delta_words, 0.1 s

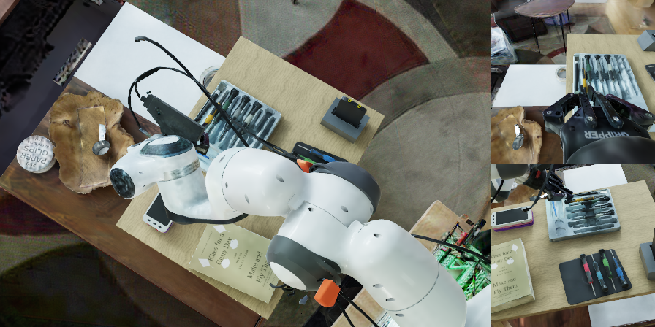R -113 1368 430, 39 71 59, 83 0 -56, 17. Camera 1643, 0 97 24, 100 0 0

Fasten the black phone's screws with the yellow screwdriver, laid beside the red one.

R right 5 down 5 away 7 close 1
